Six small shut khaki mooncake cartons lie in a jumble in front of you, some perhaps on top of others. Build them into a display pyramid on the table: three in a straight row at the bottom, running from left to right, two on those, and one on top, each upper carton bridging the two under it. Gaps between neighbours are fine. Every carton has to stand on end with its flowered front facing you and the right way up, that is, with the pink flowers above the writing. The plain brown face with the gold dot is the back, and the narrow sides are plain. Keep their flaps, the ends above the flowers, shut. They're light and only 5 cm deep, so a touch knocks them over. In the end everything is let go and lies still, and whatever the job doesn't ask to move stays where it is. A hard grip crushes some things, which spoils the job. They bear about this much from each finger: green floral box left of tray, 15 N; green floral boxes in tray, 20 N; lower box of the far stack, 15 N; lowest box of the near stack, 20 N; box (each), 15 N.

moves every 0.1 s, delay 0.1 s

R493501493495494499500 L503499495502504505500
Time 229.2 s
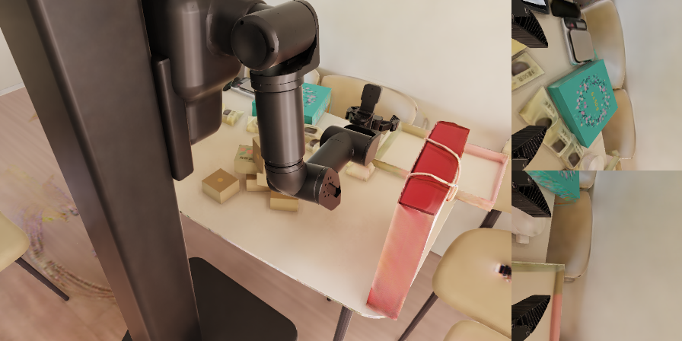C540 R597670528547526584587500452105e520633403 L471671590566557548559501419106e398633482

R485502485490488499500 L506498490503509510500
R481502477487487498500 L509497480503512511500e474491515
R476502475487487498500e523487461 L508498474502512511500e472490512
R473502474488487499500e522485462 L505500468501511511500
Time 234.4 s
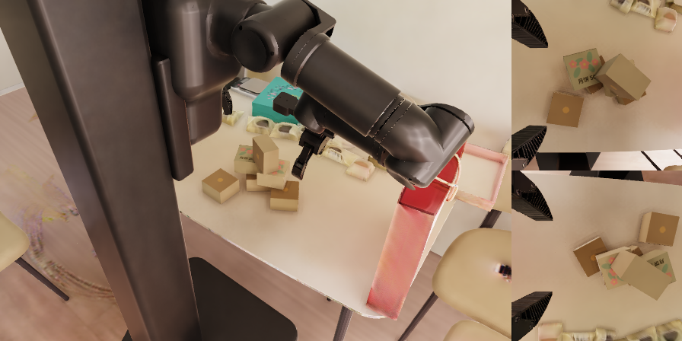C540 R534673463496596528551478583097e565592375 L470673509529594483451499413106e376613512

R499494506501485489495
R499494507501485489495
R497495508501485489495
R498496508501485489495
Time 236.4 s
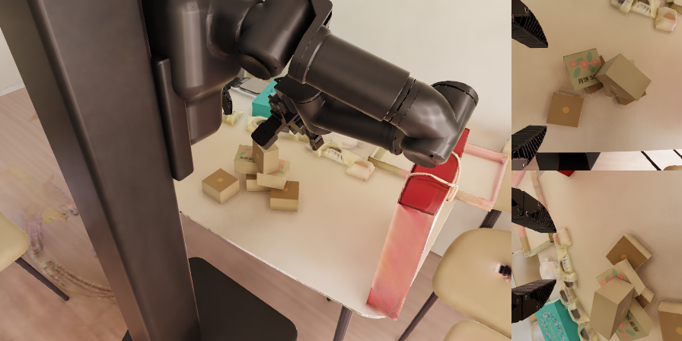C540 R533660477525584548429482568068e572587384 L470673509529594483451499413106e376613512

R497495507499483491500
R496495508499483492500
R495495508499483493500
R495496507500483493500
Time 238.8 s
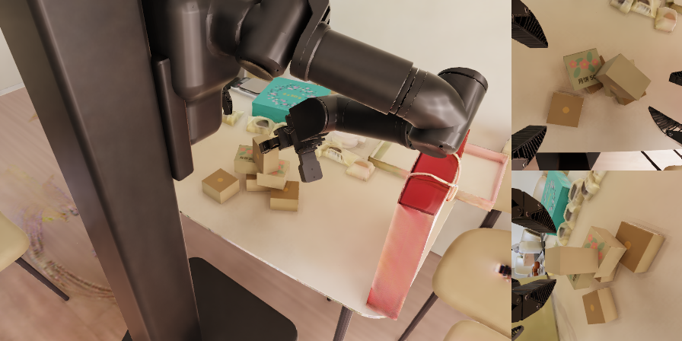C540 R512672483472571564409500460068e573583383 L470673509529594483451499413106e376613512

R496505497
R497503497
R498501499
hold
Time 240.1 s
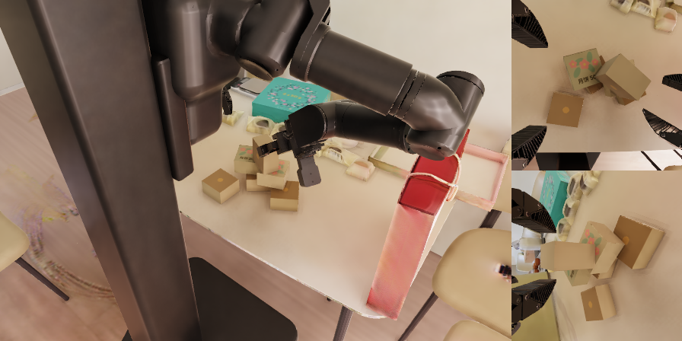C540 R509675484470570564409499459068e573585385 L470673509529594483451499413106e376613512

R495512511
R497510510
R498508508
R498507506
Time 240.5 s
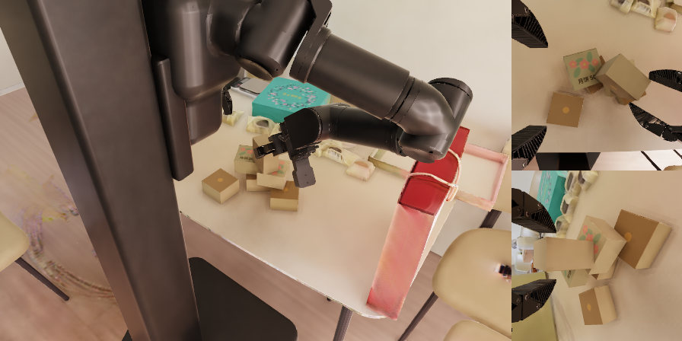C540 R507679487470570564409499458068e572590389 L470673509529594483451499413106e376613512

R499504503
R500503503500500499495
R500504505500500499495
R499505506500500500495
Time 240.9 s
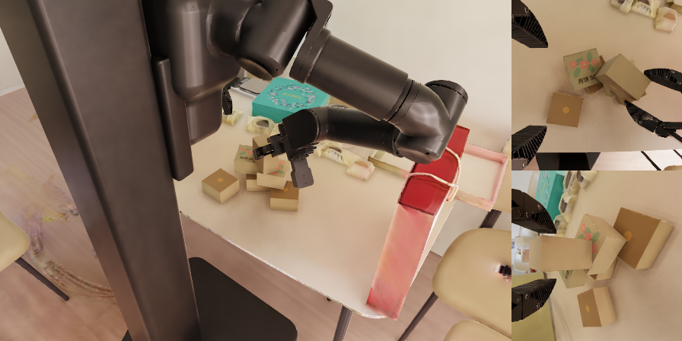C540 R507681489470571564409499458065e572592391 L470673509529594483451499413106e376613512

R499504505500500500495
R499503503500500500495
R500501502500500500495
R501500501500500500495
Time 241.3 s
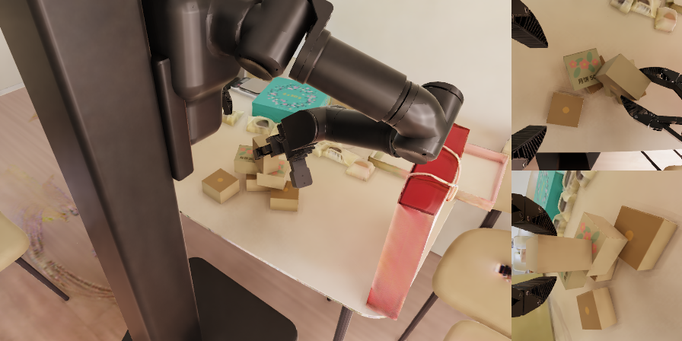C540 R506682490470571564409499458059e572593392 L470673509529594483451499413106e376613512

R500500501500500500495
R501500501500500499495
R501500500501500499495
R500499501501500500495
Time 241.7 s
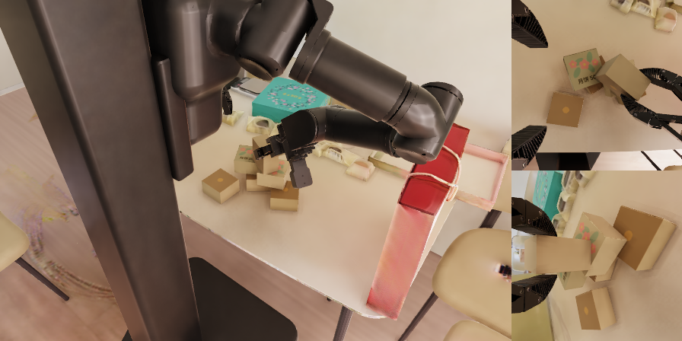C540 R507682490470571564409500458053e572594393 L470673509529594483451499413106e376613512

R500500500500500500495
R500500499500500500495
R501500499500500500495
R501500500500500500495
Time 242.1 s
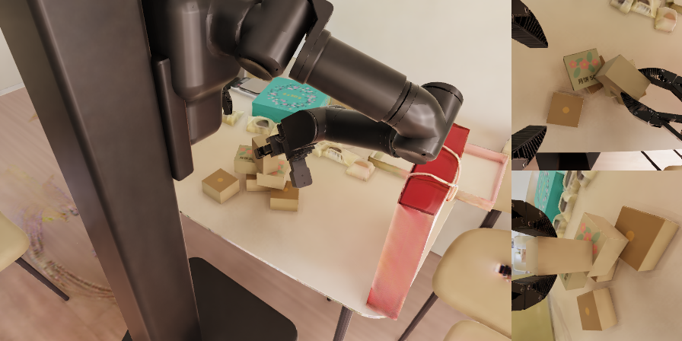C540 R506682490470571564409499458051e572593392 L470673509529594483451499413106e376613512

R500485500500500500508 L506506502502499497500
R500470500 L512511505504497494500
R504462510500503503500 L512513504503496494500
R507463516498505506500 L512512503502497494500
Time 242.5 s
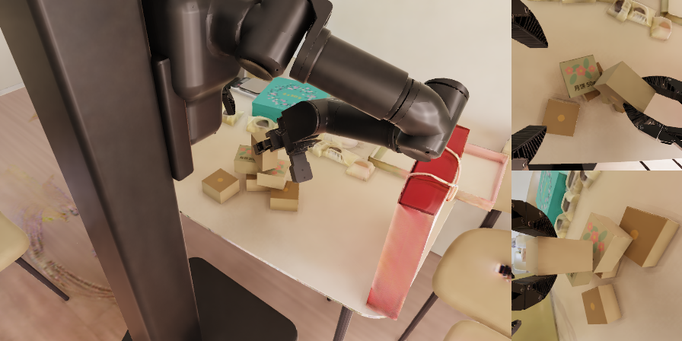C540 R506674490469571563409495460051e573590392 L475677511536592488454507411106e375615508

R507473516499504504500 L509508502501498496500
R510475520499506506500 L510509501501497496500
R510474521495509510500 L516511501502496494500
R511479521497507507500 L511509499501497496500
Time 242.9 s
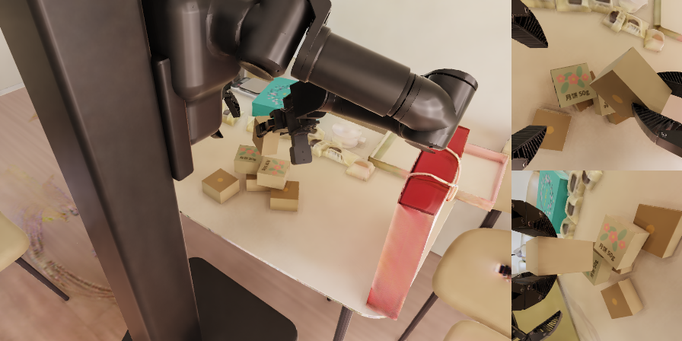C540 R508663496466572561406482470051e575587394 L480680511544590493459513410106e375618502

R510480523497507507500 L513509498501498496500
R510480523494510511500 L520511498501497495500
R514479530494511511500 L521513494500496496500
R514484528493511511500 L521512491499497496500
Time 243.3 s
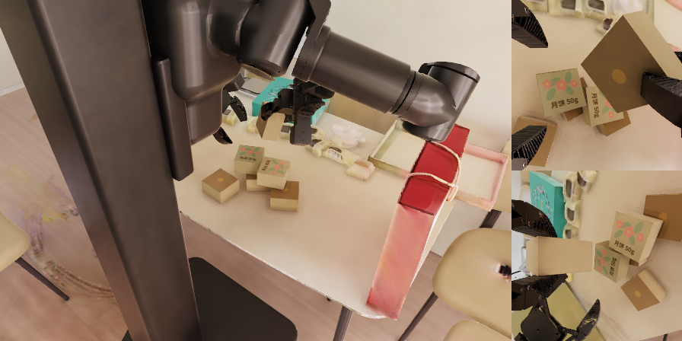C540 R512656504464572559407466484051e576586399 L487685511550587496464517408106e378622496

R513487527492511511500 L522511489499498496500
R512490525492511511500 L521511488498498498500
R512493524492511511500 L520510486497498499500
R511496522491511511500 L520509487497497499500
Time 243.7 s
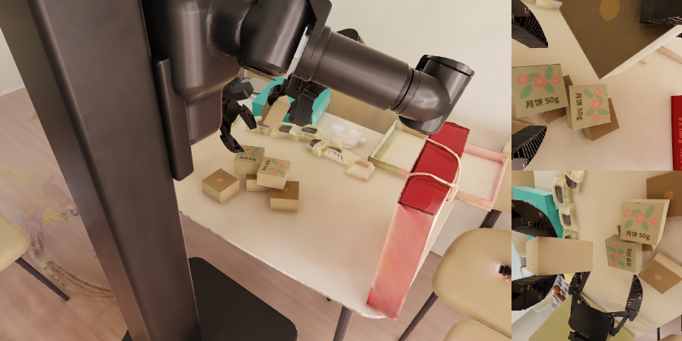C540 R516653513460573555414449505051e576587406 L496689506553584495468515407106e385627491

R511499521491512511500 L518510485497498500500
R510500521491512510500 L518511483496498501500
R510503519490512510500 L516511482495498503500
R509504519491511511500 L515510481494498503500
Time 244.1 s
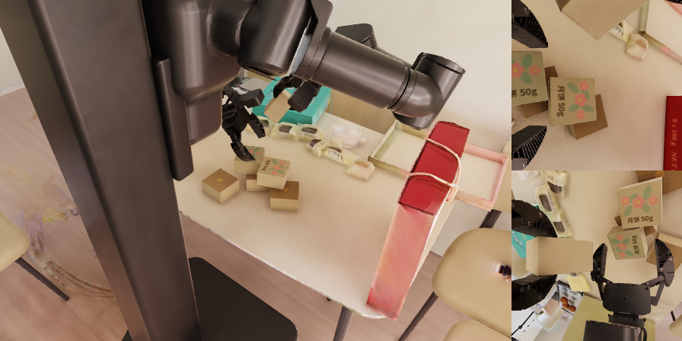C540 R519653520457575551426439527051e575589413 L503693500552585492471509405106e393631488

R510507518491512510500 L514510481494499504500
R509509517490512510500 L511511480493499505500
R507510515490512510500 L507506488496499502500
R508512513489512510500 L503502496
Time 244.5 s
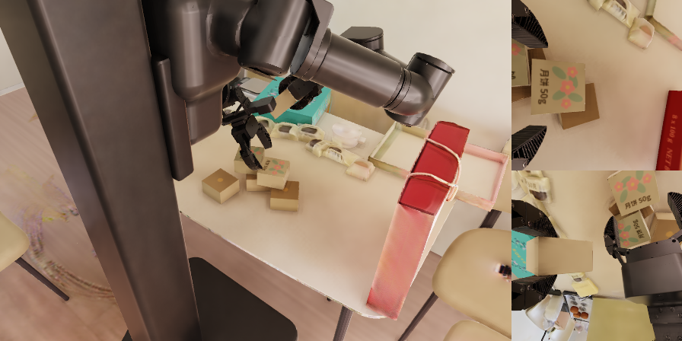C540 R523656526454575548442434548051e574592419 L508696493549586486472500404106e400633486

R506514511489512510500
R506516511489512510500
R504517509489512510500
R505518509489512509500
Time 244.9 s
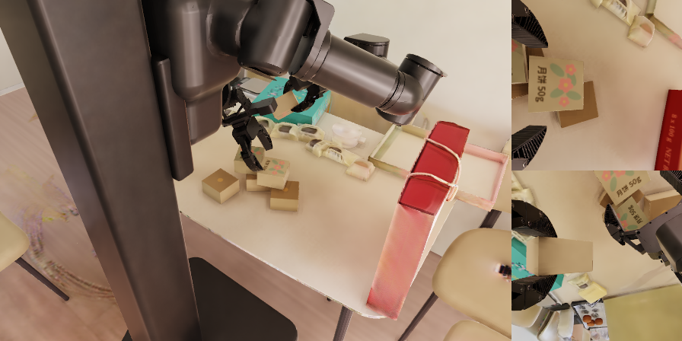C540 R525662530451575544462436567051e571595424 L508697493548586486473500404106e401633485

R504519507489512510500
R503519507490513510500
R503521505489513509500
R502521504489512509500
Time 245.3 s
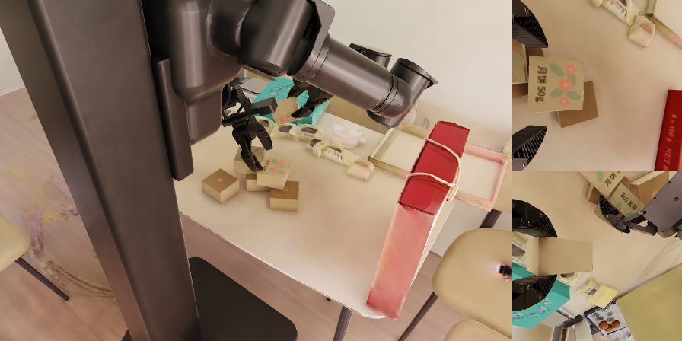C540 R527669532448575541481443580051e568599427 L508697493548586486473500404106e401633486

R502521505490512509500 Le500499506
R502522504489513510500 Le500499507
R501522502489513510500
R501523501489513509500
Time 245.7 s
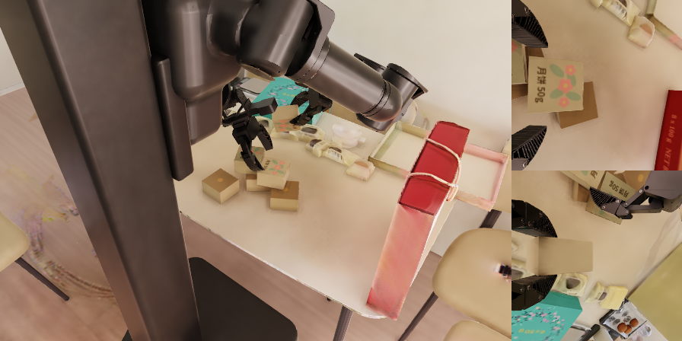C540 R528678534445574539507457590051e564604430 L508697493548586487473500404106e401633487

R501523500489513509500
R500523500490513509500
R499524499490513509500
R498525498489513509500
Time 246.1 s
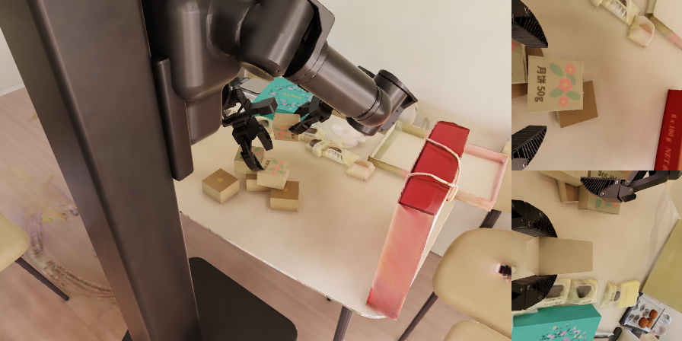C540 R529688534443573538529474592051e559608432 L508697493548586486473500404106e401633487

R498524498490513508500
R498520498492511506500
R499516498493508505500
R499507500497504503500
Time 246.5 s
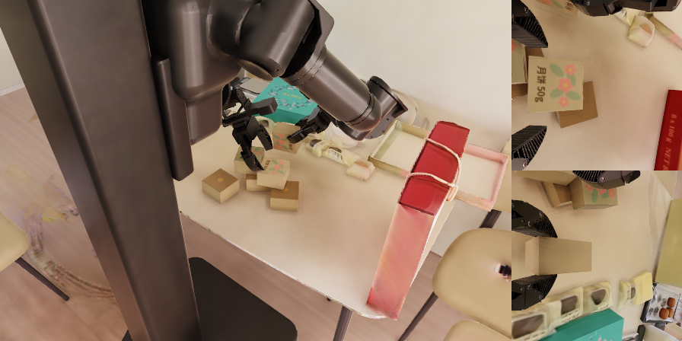C540 R528697532442572538544489589051e556611433 L508697493548586486473500404106e401633487

R499506500498504503500
R499507499497505503500
R498509499496505503500
R498507500497504503500
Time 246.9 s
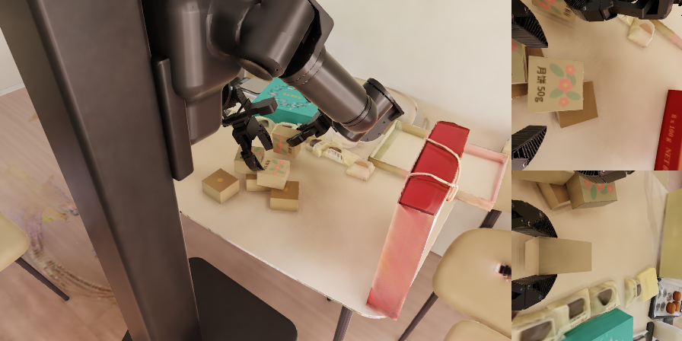C540 R528699532442572538549494587051e554612433 L508697493548586486473500404106e401633487

R498507500498504503500
R499507499497504503500
R498506499497504502500
R498502501
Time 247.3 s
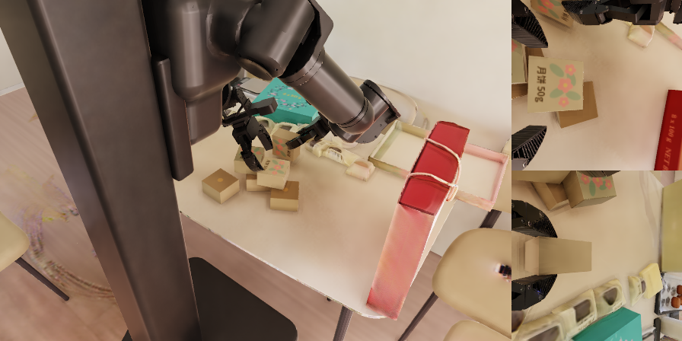C540 R528702531442571539555500584051e552613434 L508697493548586486473500404106e401633487

R498500501
hold
hold
R502479509504500504500 L496482503498500498495
R504458516507500508500 L492465505495499496495
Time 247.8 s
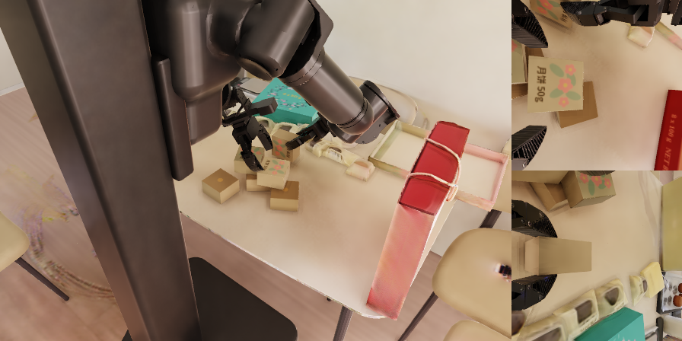C540 R527700532440569540555500584051e553613433 L507694492549586485472499404105e399632488

R504447515508499510500 L489457510494498495495
R502446511508498510500 L487459511494498495495
R494448500507497512500 L484461514495497495495
R489449492506496514500 L481462515494497495495
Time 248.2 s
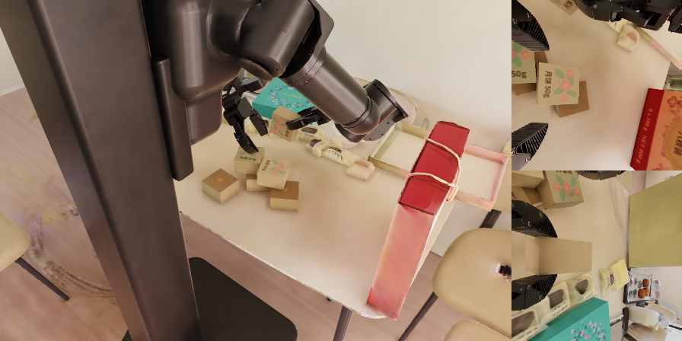C540 R527678536428554544553500585051e556612430 L502677496555581479474492404099e392630490

R482461480503494515500 L477464517494497495495
R477471472501492515500 L475467520494497495495
R477485469499492514500 L475474520493497494495
R479495469498493513500 L475479521493497494495
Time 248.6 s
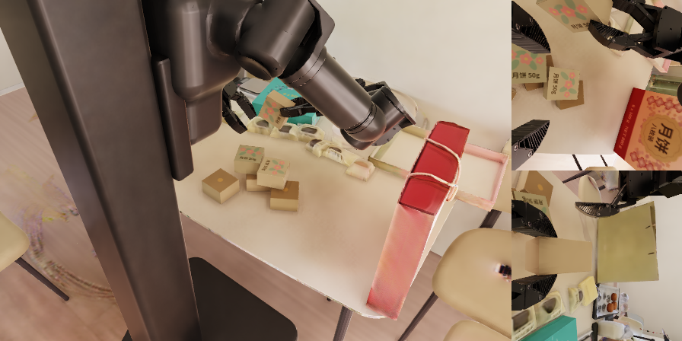C540 R518665526414536537542509590051e557613424 L493664501562573471475484404093e383627488

R484500476497495510500 L478487518495497496495
R486506476496496509500 L482498516495497495495
R484508475496495509500 L484507513493497494495
R483511475496495509500 L483512514492496496495
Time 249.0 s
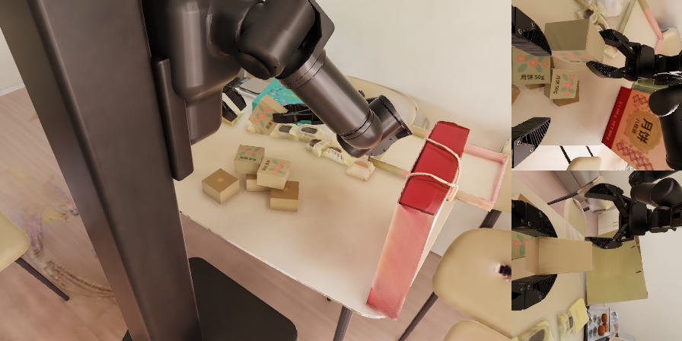C540 R512667515407525529534519592051e555615422 L486661507569564467476477406087e377624482

R489506486498497505500 L489508509496497498495
R493508490498498504500 L496511505498498499495
R493508489498497505500 L500514501497499498495
R492510489497498505500 L499515501497499499495
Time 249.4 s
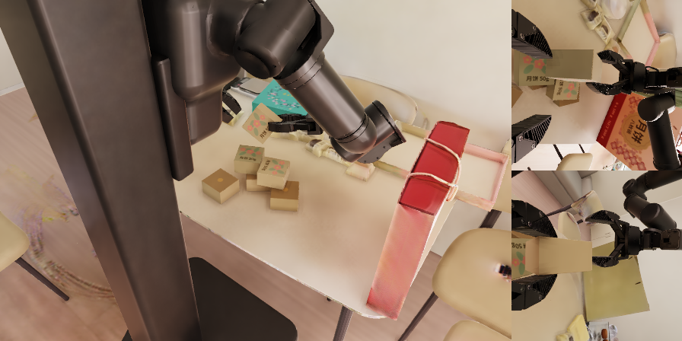C540 R508670509405518524528525593051e552618422 L484665509572560465477473407081e376624477

R493508491498498503500 L499512501498499499495
R494506492498498503500 L500509501498499499495e504502493
R495504494498499503500 L499508501498499499495
R495504495 L499507502499499499495
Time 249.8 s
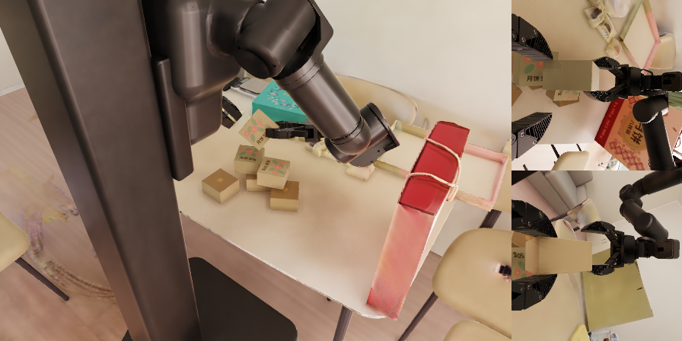C540 R506672506403515521525529593051e550619423 L484669509573558464478471407075e377624475

R496504494499498502500 L499507501499499499495
R496504494499498502500 L499507501499499499495
R496503496499499502500 L499507501499500500495
R497501498 L499504501
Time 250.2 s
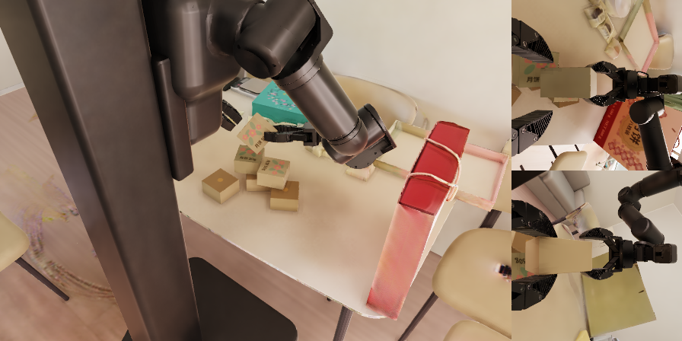C540 R505674504403513519523531593051e548620423 L483671509574557464478470407069e377624474

R498501500
hold
hold
hold
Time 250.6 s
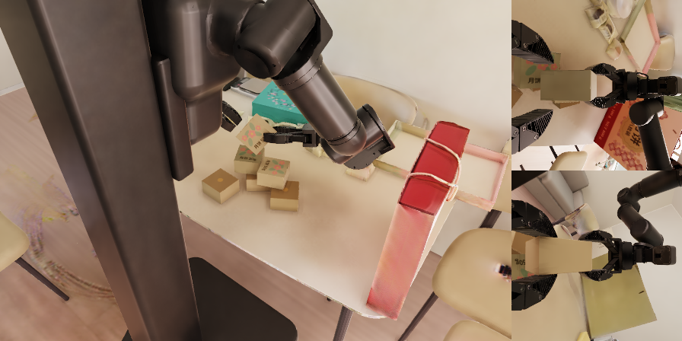C540 R505674504403513519522531592051e548620423 L484672509574557464478469407068e378625474

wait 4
L505505498499499499500
L510510496498499499500
L512511493
L512509494
L511507495
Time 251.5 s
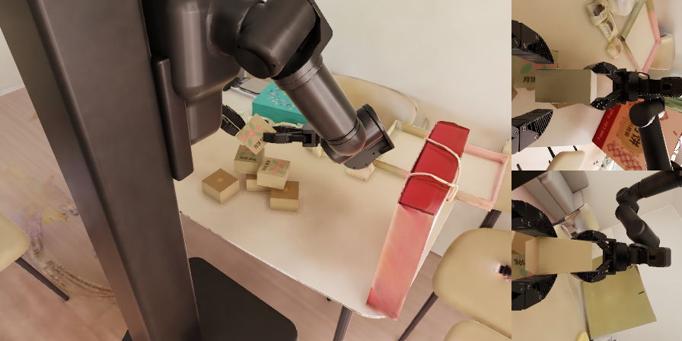C540 R505674504403513519522531592051e548621423 L488676507574556463478468408068e380626473

L509506496
L507504497
L506504498500499500495e499500505
L506504498500499500495e498499505
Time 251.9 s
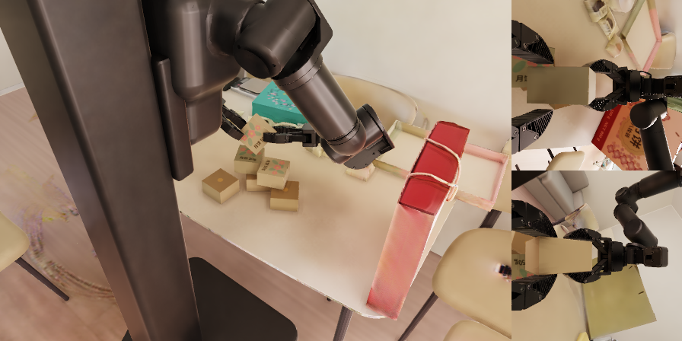C540 R505674504403513519522531593051e548621423 L491677506575555464479468408067e382627473

L504505497500500500495
L504504497500500500495
L503502499500500500495
L503501500500500500495
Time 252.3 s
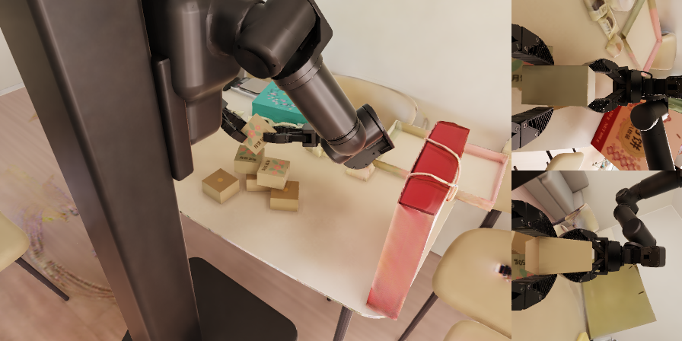C540 R505674504403513519522531593051e548621423 L492679505575555463478468408060e382627474

L501501501500500500495
L501500500500500500495
L500500500500500500495
L500500500500500500495
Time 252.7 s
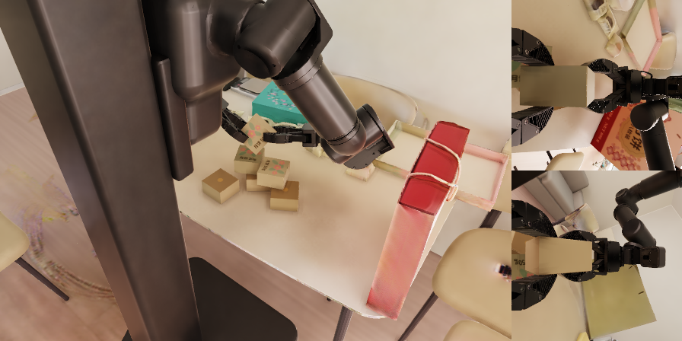C540 R505674504403513519522531593051e548621423 L493679505575555463478468408055e382627475

L500500500500500500495
L500500500500500500495
L500500500500500500495
L500500500500500500495
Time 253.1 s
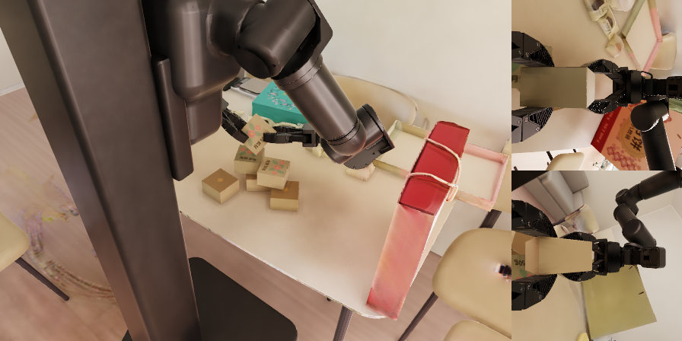C540 R505674504403512519522531593051e548621423 L492679505575556463478468408051e382627475

L500500500500500500495
R500500500500500500514 L500500500500500500508
R501500500500500500513
R515498497500500500510
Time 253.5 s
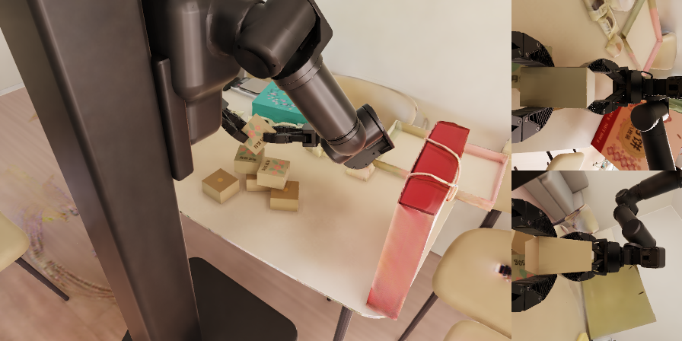C540 R505674504403512519522531593060e548620424 L492679505575556463478468408051e382627475

R529497494
R534498494500500498500
R532499494501500496500
R520502497502499492540 L501498507505503505500
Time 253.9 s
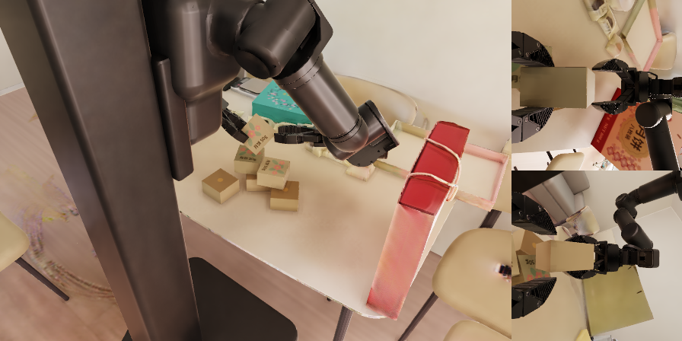C540 R515673502403514518522529593063e550619425 L492679505575556463478468408051e383627478

R511506499502498489540 L501496515510507511500
R502507500502497489530 L504491523512509512500e509499551
R498508500502497489513e514490493 L505491527512509511500
R494510500502497488500e513490493 L505494531512509512500
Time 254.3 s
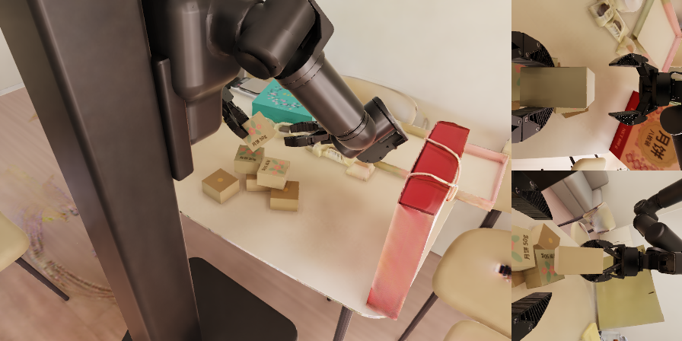C540 R517675503406528517524522595103e554616423 L492678513560572465473477406051e386627492

R492511499502496488500 L505495533512508512500
R488511501502497489500 L505499536512508512500
R486513502502497488500 L505502537512509513500
R485513502502497489500 L505507538512509513500
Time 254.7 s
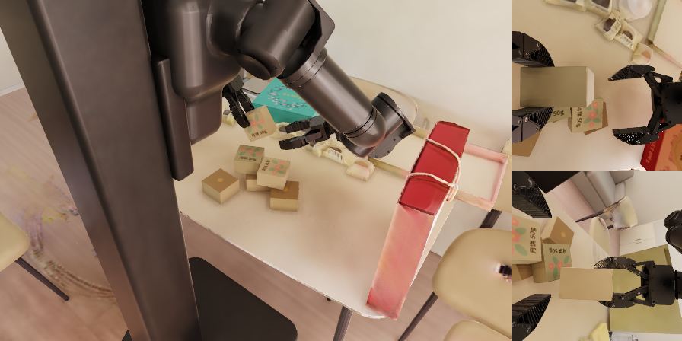C540 R513680504411544515523514596103e557614421 L493678526541587472465486407051e394623511

R484513503502497489500 L504510538512508512500
R490509500501498493500 L502507524508505508500
R489508500501498494500 L502511521507505507500
R488514502501498491500 L501519526509506510500
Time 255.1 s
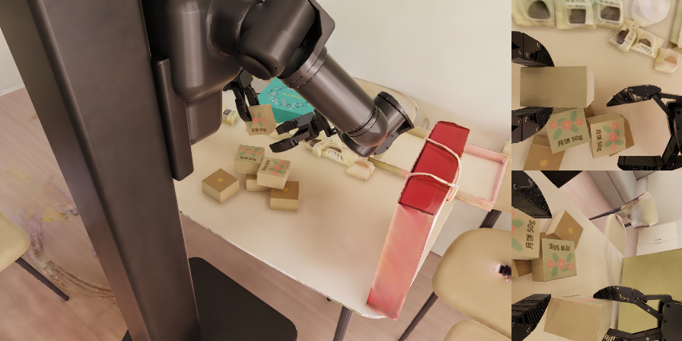C540 R508685506417554514522509597103e558613421 L494682538526594480459493409051e404618523

R488510501501498493500 L501515522507505508500
R488509501501498494500 L502518517507505507500
R487512502502498492500 L502525519508505509500
R485511502502498493500 L501526517507505509500
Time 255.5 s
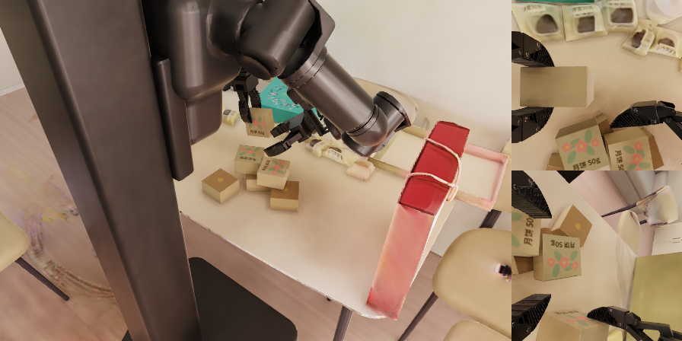C540 R503689507423563513520504598103e557613421 L495691546513599490453497412051e411616527

R488508501501498495500 L501522514506504506500
R493507500500499496500 L500519510505503505500
R494506500500499496500 L500516506503503504500
R495505500500499497500 L501513505503502503500
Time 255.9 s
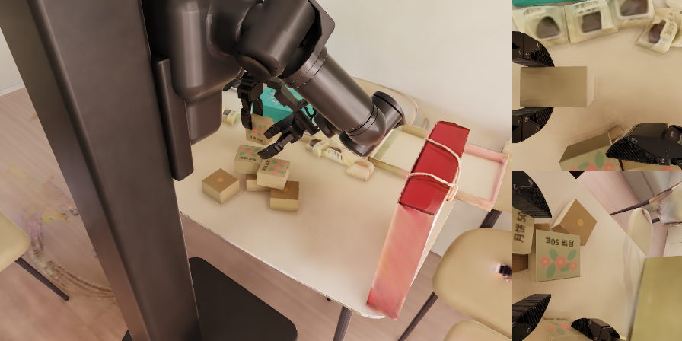C540 R499692508427568513519501598103e556614422 L495699550505600495448498415051e418616527

R495504500500499498500 L500510505503501502500
R497504500500500498500 L500508503502501502500
R498503500 L500507504
R498503499500499498500 L501507504502501502500
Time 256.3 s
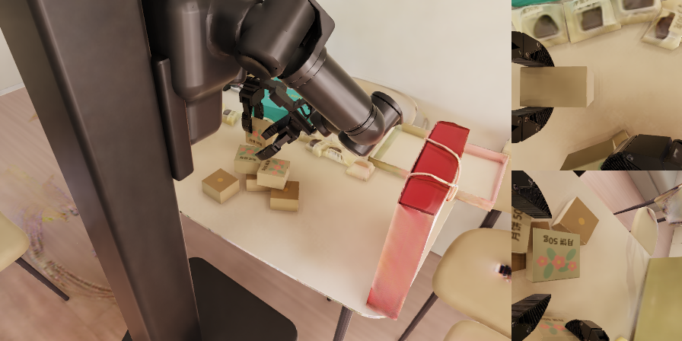C540 R498693508429569513518500598103e556614423 L495703551502600498447499415051e420617526

R497504499 L500507504502502502500
R497503500500500498500 L501507503
R499502500 L500504503
R499501499
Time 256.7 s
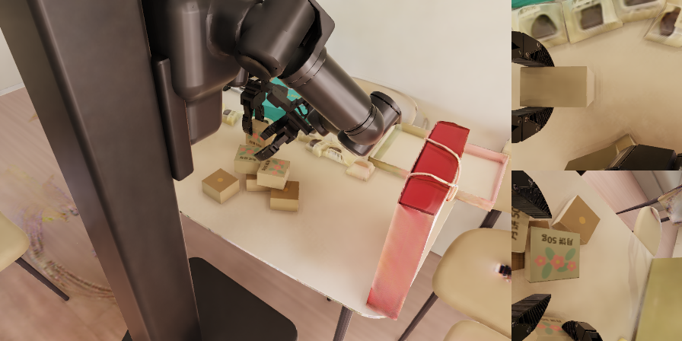C540 R496694509430571513518499598103e556614423 L495705552500600499446500416051e422617526

R501502498
R501502498
R501502498
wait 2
R496506499 L500503501
R492512499 L500506501
R487514500 L500506500
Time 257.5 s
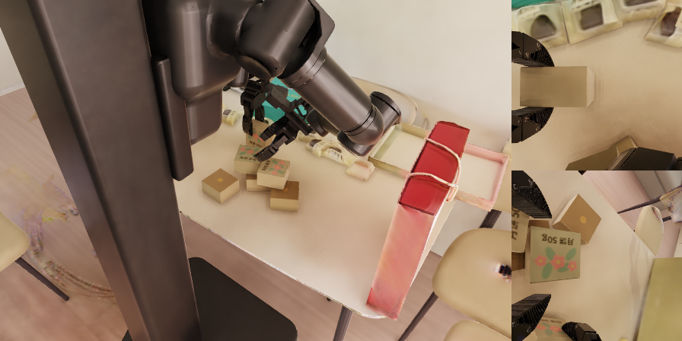C540 R496696508431571513518500598103e555615424 L495706553500600500445500416051e422617526

R486512501 L500505499
R488509501 L500504499
R490507501 L499503499499500499500
R492506501 L499503500
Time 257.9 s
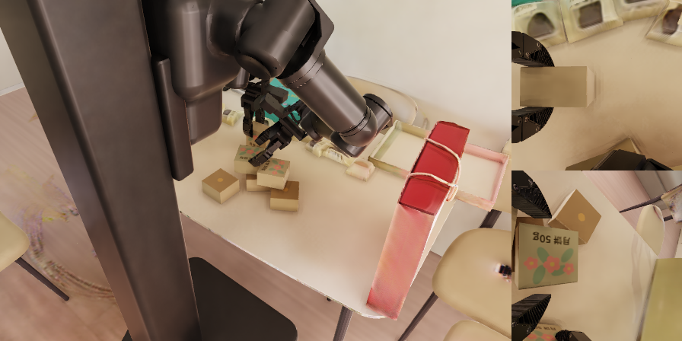C540 R492701509431571513518500598103e552617425 L496708552501600499445500416051e423617525

R493505501500500501495 L498504501
R493505501500500501495 L499506500
R493505501500500500495 L499507500
R493504500500500500495 L499506499
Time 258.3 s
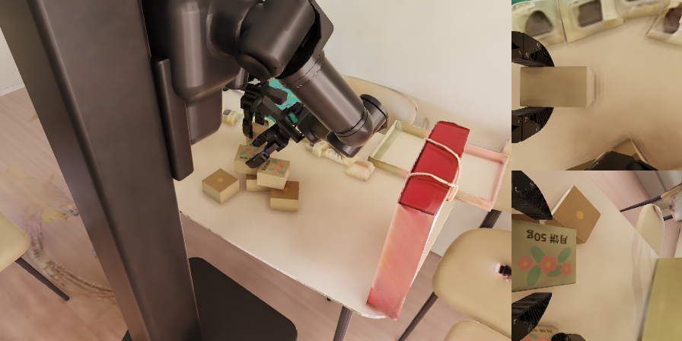C540 R490703509431571513518500598099e550618426 L495710553501600499445500416051e423618525

R495503500500500501495 L499503500500500500515
R497502500500500501495 L500502499500500500515
R498501500500500500495 L500501500500499500511
R497499500500500500495
